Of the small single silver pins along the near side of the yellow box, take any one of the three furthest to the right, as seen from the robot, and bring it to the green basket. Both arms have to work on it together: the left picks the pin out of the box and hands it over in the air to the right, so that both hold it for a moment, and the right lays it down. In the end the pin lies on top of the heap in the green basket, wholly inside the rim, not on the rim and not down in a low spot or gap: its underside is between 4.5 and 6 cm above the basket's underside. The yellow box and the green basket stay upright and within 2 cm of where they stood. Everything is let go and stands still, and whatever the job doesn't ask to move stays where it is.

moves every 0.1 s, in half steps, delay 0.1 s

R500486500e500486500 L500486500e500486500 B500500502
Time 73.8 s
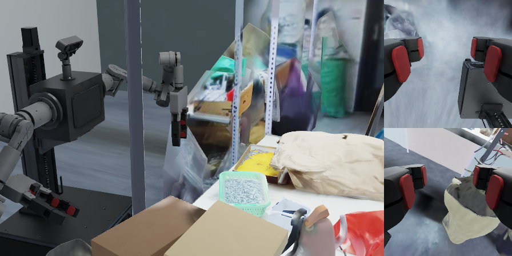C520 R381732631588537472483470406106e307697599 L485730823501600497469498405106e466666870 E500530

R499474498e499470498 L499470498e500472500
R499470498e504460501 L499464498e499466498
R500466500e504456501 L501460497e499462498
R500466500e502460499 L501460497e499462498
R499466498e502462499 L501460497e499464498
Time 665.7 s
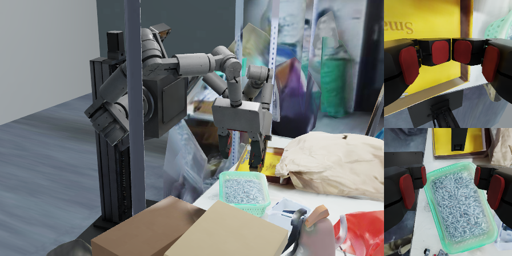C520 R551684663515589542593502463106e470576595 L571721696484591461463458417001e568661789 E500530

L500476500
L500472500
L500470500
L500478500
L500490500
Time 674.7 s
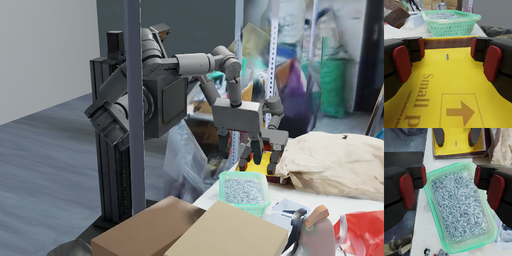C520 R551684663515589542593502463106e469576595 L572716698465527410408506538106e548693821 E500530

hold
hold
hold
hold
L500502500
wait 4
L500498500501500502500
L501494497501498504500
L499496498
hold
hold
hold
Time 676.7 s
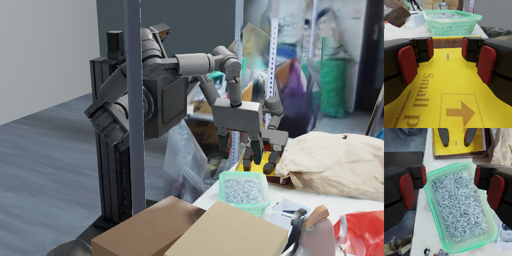C520 R551684663515589542593502463106e469576595 L573716697465527410407505537010e547693821 E500530

L500504500500500500496
L500504500500500500478
L500506500
L501504502
hold
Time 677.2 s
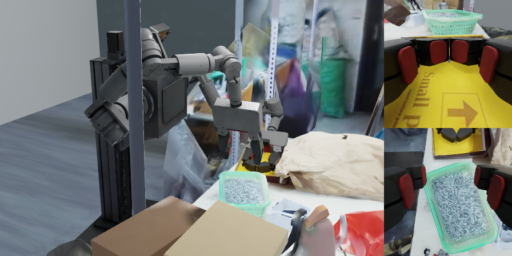C520 R551684663515589542593502463106e469576595 L573717697465527410407505537001e547693821 E500530

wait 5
L499500498
L499500496
L497500493
L496500489
L495500487
L495502487
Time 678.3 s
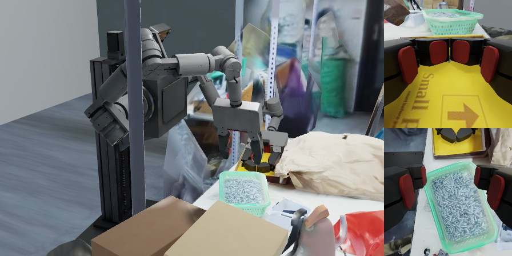C520 R551684663515589542593502463106e469576595 L572717696465527410407505537001e547693820 E500530

L494502485
L494500485
L495500487
L496500489
L496500491
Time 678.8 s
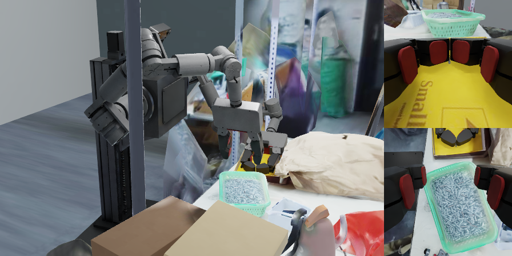C520 R551684663515589542593502463106e469576595 L571717692465527410407505537001e546694819 E500530

L496502495
L497500499
L499498498
L500494500
L500492500
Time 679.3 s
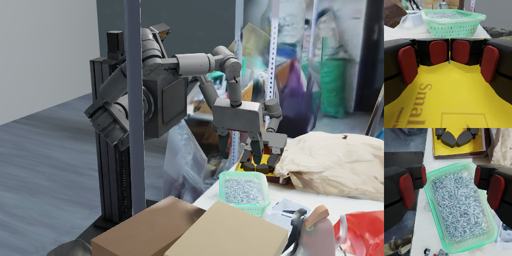C520 R551684663515589542593502463106e469576595 L570717692466527410407504537001e546694818 E500530

L500490500
L500488500
L501484504497500503500
L505480509494500502500
L504486509494500502500
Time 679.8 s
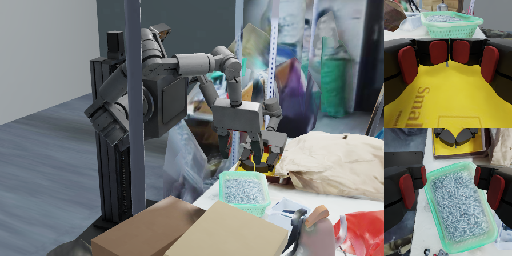C520 R551684663515589542593502463106e469576595 L570714692465525410407504537001e546694819 E500530

L502494506
L501498504
L501498504
L501498504498500501500
L501498504
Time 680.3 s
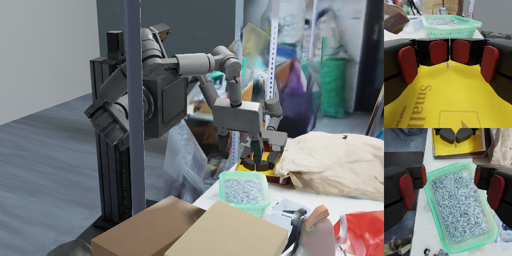C520 R551684663515589542593502463106e469576595 L570713694465523409407503537001e546694819 E500530

L501498504496500501500
L501498504
L501496504
L501496504
L501498504
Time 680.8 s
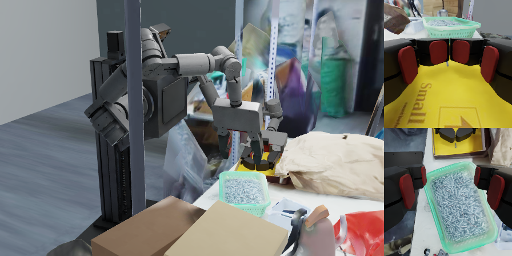C520 R551684663515589542593502463106e469576595 L571713695464522409407503537001e546694819 E500530

hold
hold
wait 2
L500502500498500501540
L501504502498500501540
L501504502500500500540
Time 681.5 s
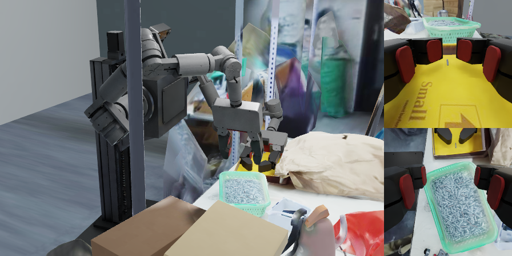C520 R551684663515589542593502463106e469576595 L571713695465521409407503537047e546694820 E500530

L503504501500500500540
L503504501500500500540
L500502500500500500535
L500500500500500500538
L500500500500500500515
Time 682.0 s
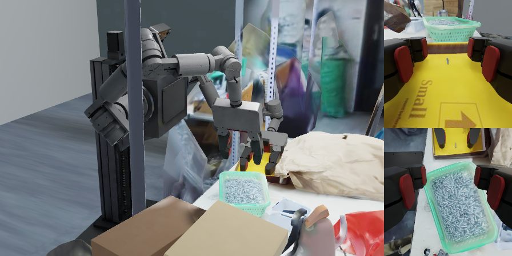C520 R551684663515589542593502463106e469576595 L571714695464521409407503537106e546694820 E500530

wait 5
L501502502
hold
L503504501
L503504501
L501504502
L501504504500498500500
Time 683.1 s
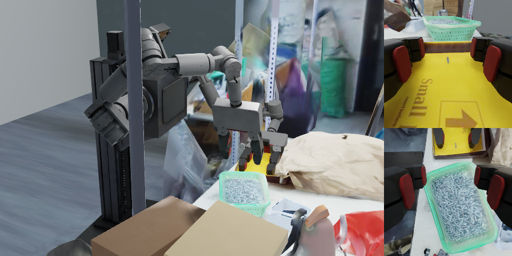C520 R551684663515589542593502463106e469576595 L571714696464521409407503537106e546694820 E500530

L503506503
L503506501
hold
hold
hold
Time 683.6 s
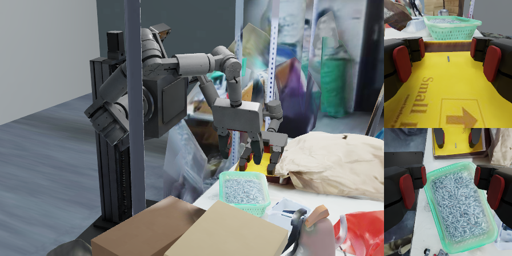C520 R551684663515589542593502463106e469576595 L572715696465521409407504536106e546694820 E500530

hold
hold
L501502502
L501504502
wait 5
L500504500
L500504500
hold
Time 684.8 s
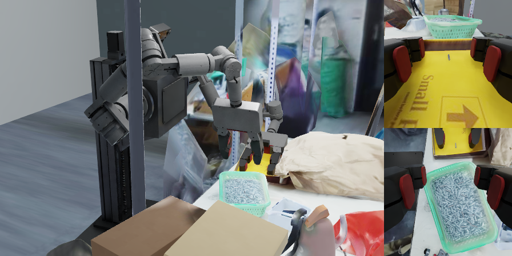C520 R551684663515589542593502463106e469576595 L572716696465521409407504536106e546694820 E500530

hold
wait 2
L500504500500498500460
L500508500500498500460
L500510500500500500460
L500508500500500500460
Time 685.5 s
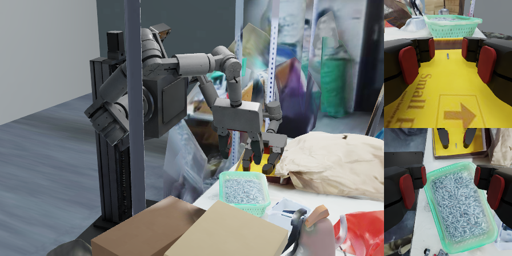C520 R551684663515589542593502463106e469576595 L573717696466521408407505535013e545695820 E500530

L500506500500500500496
L500506500500500500483
L500504500
L499504503
L499504503
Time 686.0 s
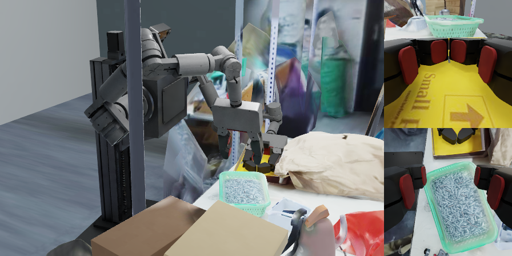C520 R551684663515589542593502463106e469576595 L573717696466520408407504535002e545695820 E500530

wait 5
L499502498
L499500496
L498502494
L496502491
L496500489500502500499
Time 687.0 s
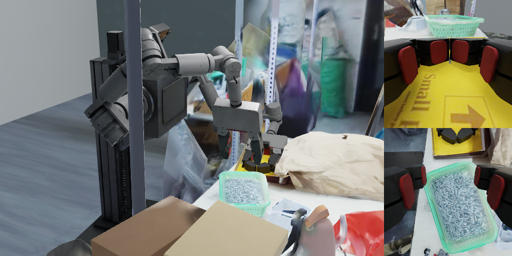C520 R551684663515589542593502463106e469576595 L572717695466520408407504535001e545695819 E500530

L495502487
L495502487
L494502485500502500499
L495502487
L498502490
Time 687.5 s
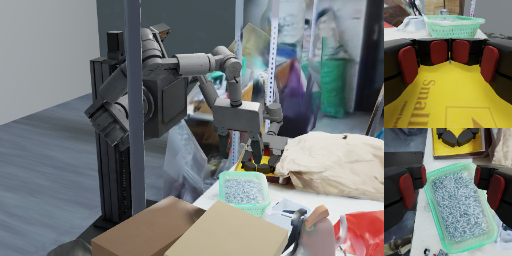C520 R551684663515589542593502463106e470576595 L571717692465520409407504537001e546694817 E500530

L497502493500502500499
L498502494
L499500498
L500498500
L500494500
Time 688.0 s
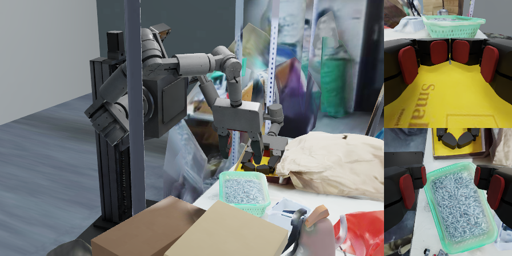C520 R551684663515589542593502463106e470576595 L571717690464520409407505537001e546694816 E500530

L500492500
L500490500
L500486500
L502484506498500501499
L502482512494498502499
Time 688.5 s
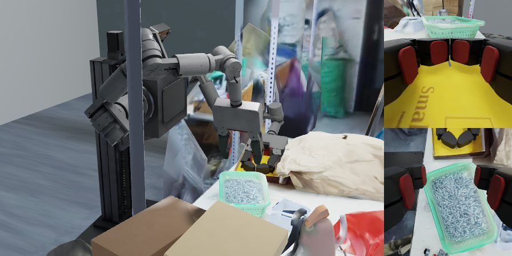C520 R551684663515589542593502463106e470576595 L570715691464520409408504538001e546694816 E500530

L502486510494498500499
L502494506
L501496504
L501496504496500501499
L501496504
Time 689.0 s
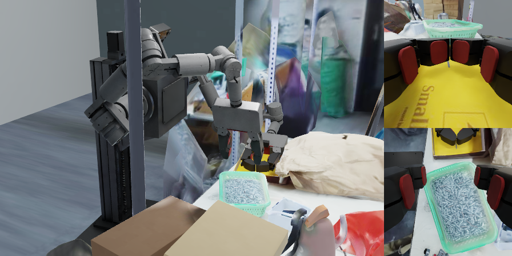C520 R551684663515589542593502463106e470576595 L571713693464517408407505537001e546694817 E500530

L501496504
L501496504498500501499
L501498504496498501499
L501496504
L501496504
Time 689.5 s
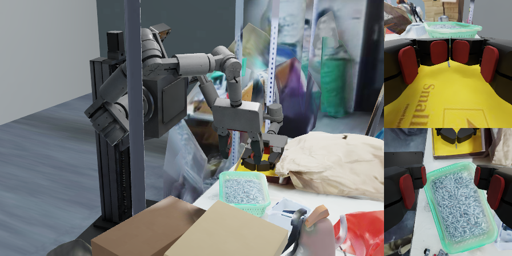C520 R551684663515589542593502463106e470576595 L571713694465515408407505536001e545695817 E500530

hold
hold
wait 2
L500502500498500501540
L501504502498500501540
L501504502500500500540
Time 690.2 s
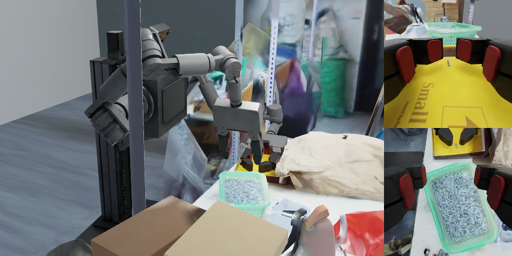C520 R551684663515589542593502463106e470576595 L571714694465514407407504536048e545695818 E500530

L501502502500500500540
L501502502500500500540
L501502502500500500534
L500500500500500500536
L500500500500500500514
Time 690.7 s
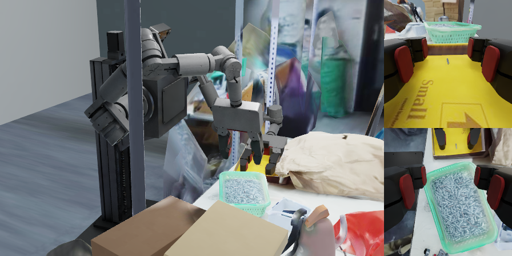C520 R551684663515589542593502463106e470576595 L571714694465514407407504536106e545695818 E500530

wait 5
L501502502
hold
L501504502
L501504504
L501504504
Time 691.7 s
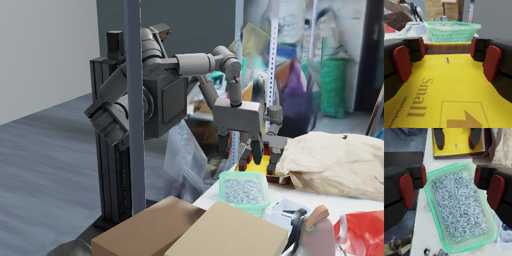C520 R551684663515589542593502463106e470576595 L571715695465514407407504536106e545695818 E500530

L501504504
L501504504
L501504504
L501504504
hold
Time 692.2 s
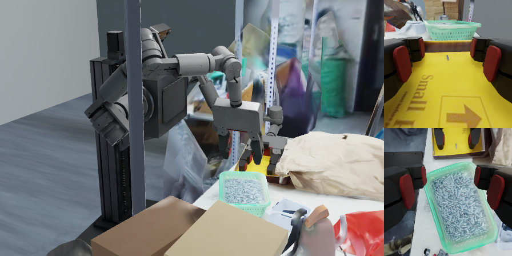C520 R551684663515589542593502463106e470576595 L572716696465514407407504536106e545695818 E500530

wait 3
L500502500
L500504500
L500506500
hold
hold
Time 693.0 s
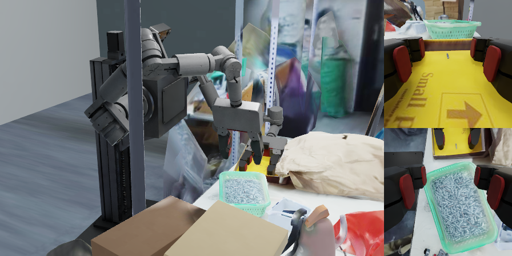C520 R551684663515589542593502463106e470576595 L572716696465514407407505536106e545694818 E500530

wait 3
L502500499
L504498499
L504498499
hold
hold
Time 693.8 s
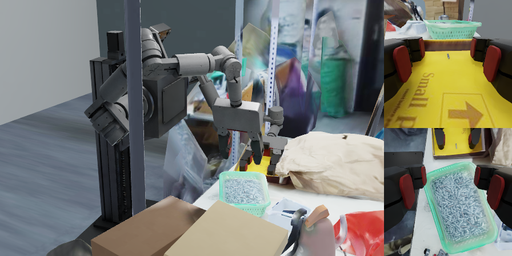C520 R551684663515589542593502463106e470576595 L572716696465514407407504536106e546694818 E500530

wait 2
L500504500500498500460
L500508500500498500460
L502508499500500500460
L500506500500500500460
L500504500500500500496
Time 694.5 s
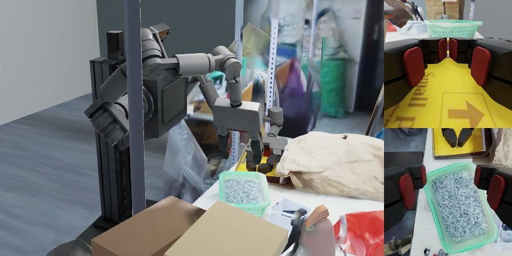C520 R551684663515589542593502463106e470576595 L573717696466514407407505535025e546694818 E500530

L500504500500500500477
hold
hold
hold
hold
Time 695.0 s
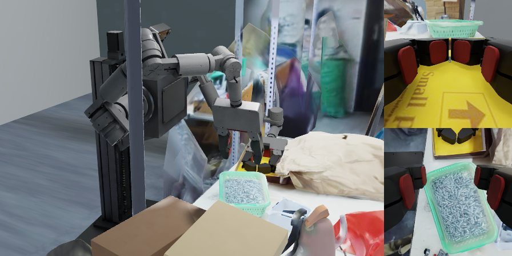C520 R551684663515589542593502463106e470576595 L573717695466514407407505535002e546694818 E500530

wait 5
L500498500
L500498500500500500514
hold
hold
L500500500500500500485
L500500500500500500495
